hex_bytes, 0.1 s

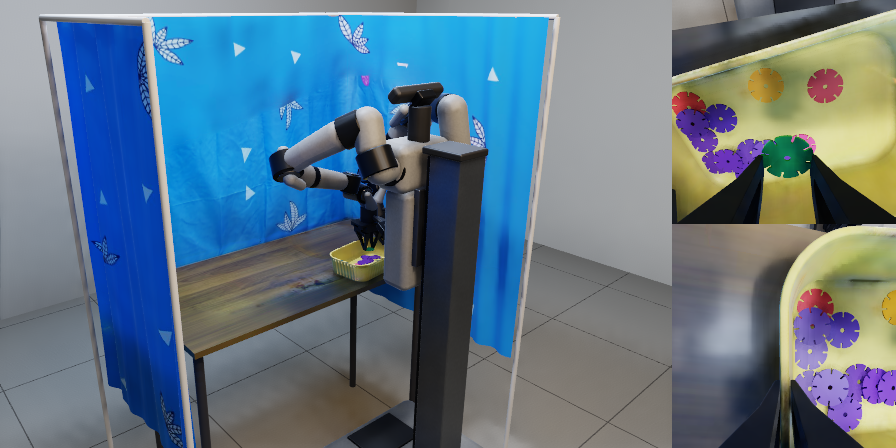R 169 766 1919, 24 91 -34, -64 -12 -76, 6. L 108 738 1808, 1 100 0, -84 1 -54, 30. Camera 824, 0 34 94, 100 0 0

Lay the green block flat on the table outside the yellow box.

800800800800800800FEE7FE8027BF800800800BB5
